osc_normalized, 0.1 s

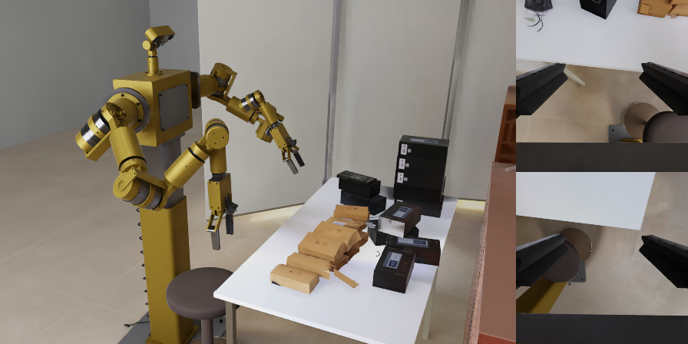R 441 -458 127, 3 2 -100, -1 -100 -2, 91. L 491 279 126, 52 0 -85, 0 -100 0, 91. Camera 1022 -1741 879, -32 88 -34, 94 34 0

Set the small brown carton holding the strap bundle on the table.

[0.000, 0.000, 0.000, 0.000, 0.000, 0.000, -1.00, 0.118, -0.143, 0.017, -0.003, -0.105, 0.015, -1.00]
